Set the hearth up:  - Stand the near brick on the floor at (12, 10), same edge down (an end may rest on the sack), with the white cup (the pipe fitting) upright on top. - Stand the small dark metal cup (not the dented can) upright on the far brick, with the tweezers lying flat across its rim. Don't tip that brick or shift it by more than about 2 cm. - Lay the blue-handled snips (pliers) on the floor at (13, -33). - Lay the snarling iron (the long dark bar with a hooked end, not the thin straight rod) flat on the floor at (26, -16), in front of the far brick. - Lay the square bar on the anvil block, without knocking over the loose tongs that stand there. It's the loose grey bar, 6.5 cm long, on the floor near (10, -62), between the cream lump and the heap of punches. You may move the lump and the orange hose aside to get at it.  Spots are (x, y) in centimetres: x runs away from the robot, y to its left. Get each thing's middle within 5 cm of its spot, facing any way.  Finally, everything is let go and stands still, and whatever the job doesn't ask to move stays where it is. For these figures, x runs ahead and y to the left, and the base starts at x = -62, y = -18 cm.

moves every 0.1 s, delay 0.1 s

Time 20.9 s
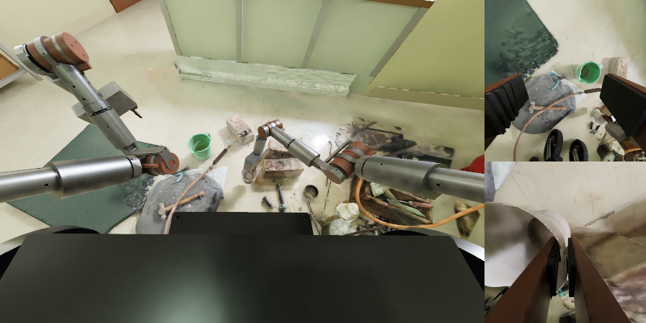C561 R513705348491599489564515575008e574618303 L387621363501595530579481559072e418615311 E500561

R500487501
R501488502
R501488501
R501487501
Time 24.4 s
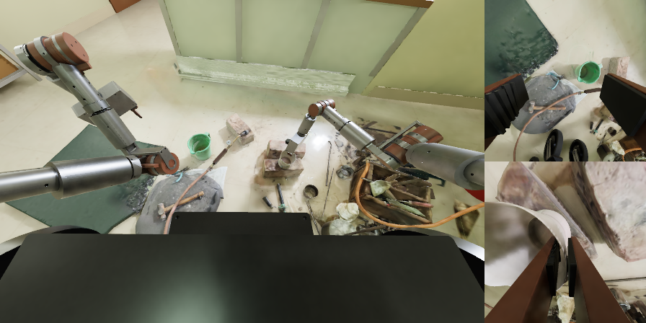C561 R566692366490599489564515575014e618613312 L387621363501595530579481559072e418615311 E500561

R500500500500500500516
hold
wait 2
R500495500
R501489501
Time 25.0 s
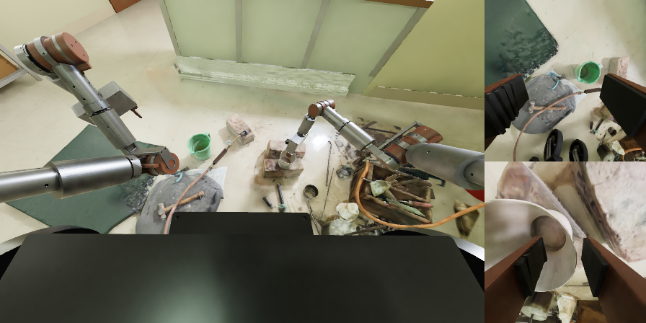C561 R566692365490599488564515575037e619612312 L387621363501595530579481559072e418615311 E500561

R502488502
R502488502
R501488502
R501487502
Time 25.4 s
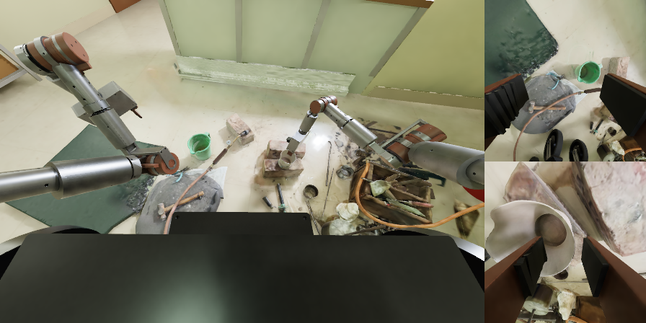C561 R566688366491599488564515575037e620611313 L387621363501595530579481559072e418615311 E500561

R502488503500500500464
R504489505500500500464
R505490507500500500486
R506492508
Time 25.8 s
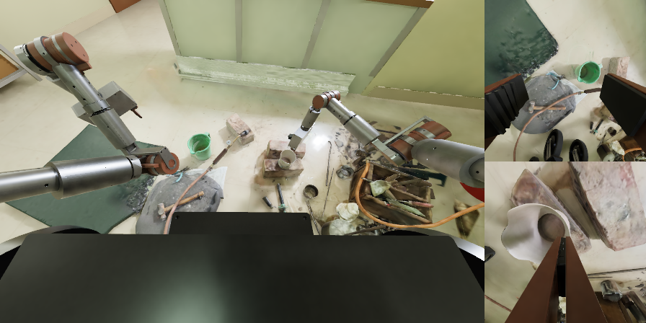C561 R567682367491599488564515575000e621609314 L387621363501595530579481559072e418615311 E500561

R505495507
R503498505
R503498503
R503498503
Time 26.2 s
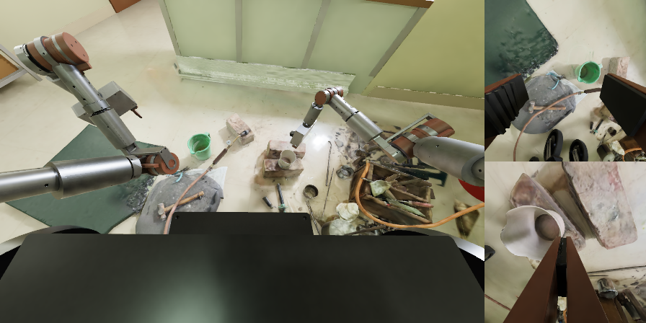C561 R569680370491599488564515575000e621607315 L387621363501595530579481559072e418615311 E500561

R502499503
R501499503
R501499502
R501499501
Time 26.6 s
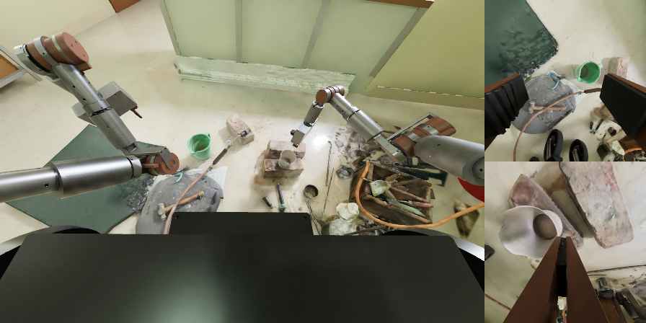C561 R570680371491599488564515575000e621607316 L387621363501595530579481559072e418615311 E500561

R502499502
R502499502
R501499502
R501499502
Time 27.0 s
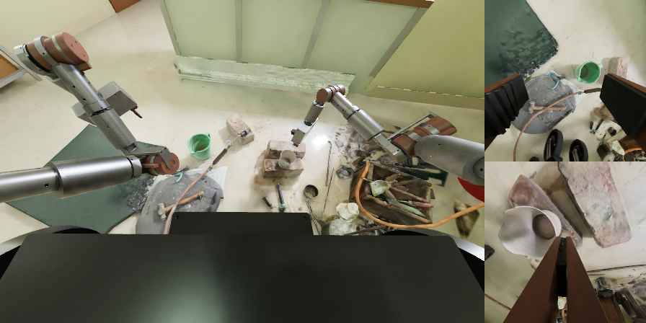C561 R571679371491599488564515575000e621606316 L387621363501595530579481559072e418615311 E500561

R501499502
R501499501
R502499501
R502499502
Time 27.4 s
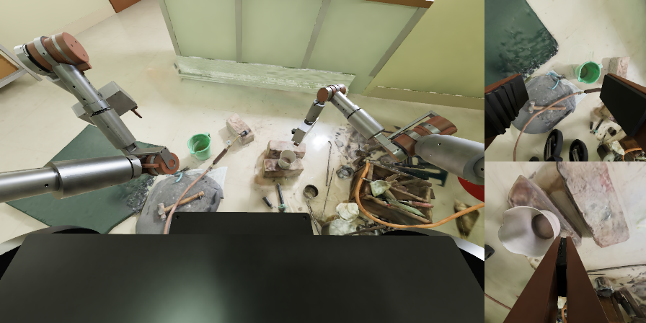C561 R571679372491599488564515575000e621606317 L387621363501595530579481559072e418615311 E500561

R501499502
R501499502
hold
hold
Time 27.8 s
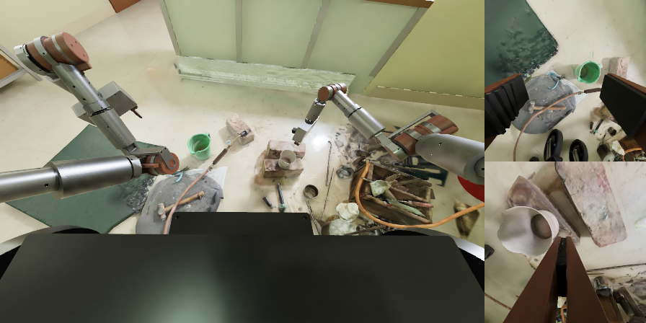C561 R572678373491599488564515575000e621605317 L387621363501595530579481559072e418615311 E500561

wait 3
R501502500501498500500e501500500
R504504502503495498500e502500500
R510508505505490495500e502499500
R514511507507485492500e503497501
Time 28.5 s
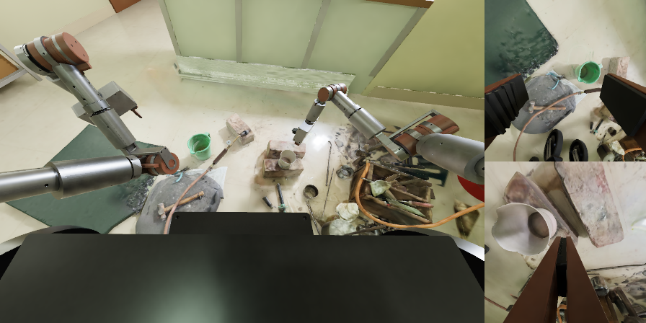C561 R574680373495599491558510581000e622605317 L387621363501595530579481559072e418615311 E500561

R518512508508480490500e505496501
R521512511509475488500e507496501
R523513513511471485500e508495500
R523512514511467483500e510494500
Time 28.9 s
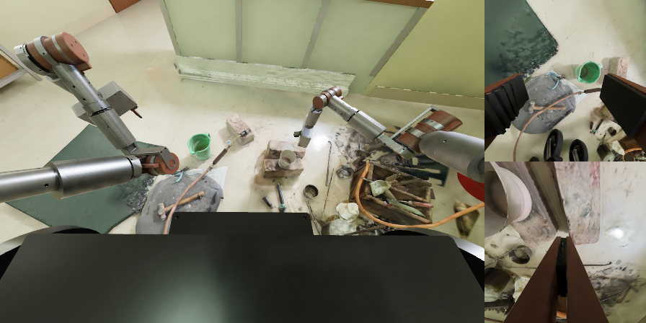C561 R583685378514599508523489597000e625603317 L387621363501595530579481559072e418615311 E500561

R524511515509463482500e511493501
R523509515508460480500e512492501
R520507514507457478500e513491501
R516506512506455477500e514490501
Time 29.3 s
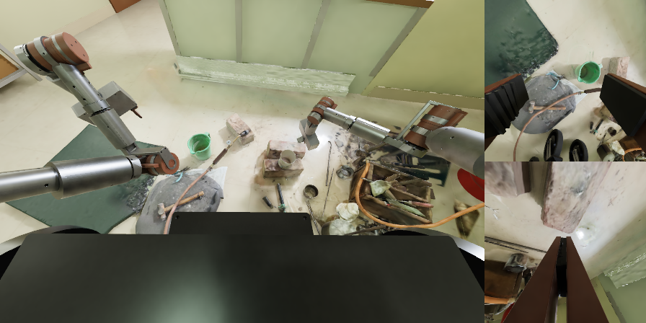C561 R593689385530589535457480588000e630600317 L387621363501595530579481559072e418615311 E500561

R514507508504454475500e514489500
R510508503502452474500e514489501
R506508498501452474500e515487501
R505510491500453473500e514487501
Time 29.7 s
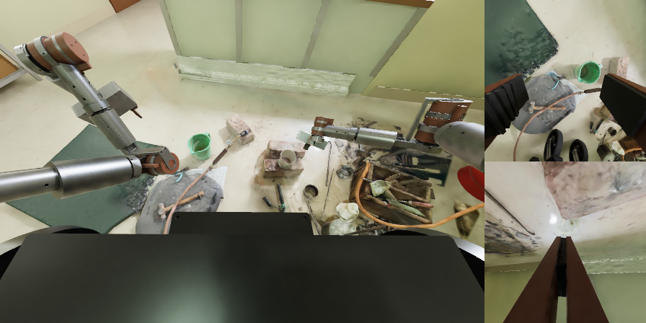C561 R597692388528577558409502542000e635595317 L387621363501595530579481559072e418615311 E500561

R504513483498453473500e514487500
R504516476497454473500e514487500
R506517471497456475500e512487501
R507518466496458477500e512486501
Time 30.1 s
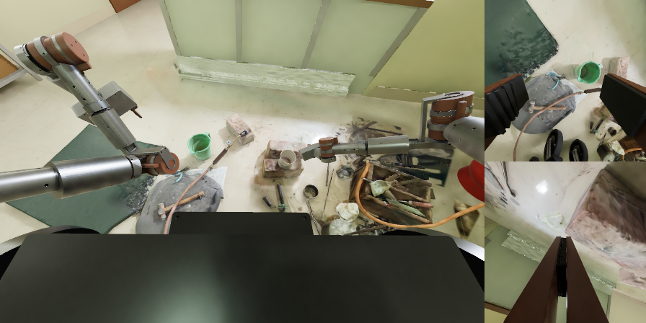C561 R597698380511571570414542471000e641590317 L387621363501595530579481559072e418615311 E500561

R510518462495461478500e510487501
R511517460495464480500e509488501
R513516460496467482500e508490500
R514514462496472485500e507491500
